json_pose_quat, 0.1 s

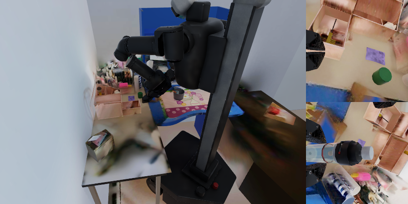R 349 -87 119, 63 51 -58, 77 -43 47, 38. L 304 127 72, 61 24 -76, -31 -80 -51, 0. Camera -418 845 795, 54 -61 -58, -75 -66 0
{"right": {"position": [0.349, -0.087, 0.119], "rotation": [0.013, -0.711, -0.535, -0.456], "gripper": 0.038}, "left": {"position": [0.304, 0.127, 0.072], "rotation": [0.207, -0.907, 0.237, -0.280], "gripper": 0.000}}

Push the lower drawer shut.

{"right": {"gripper": 0.000}, "left": {"position": [0.305, 0.131, 0.053], "rotation": [0.212, -0.907, 0.234, -0.280]}}
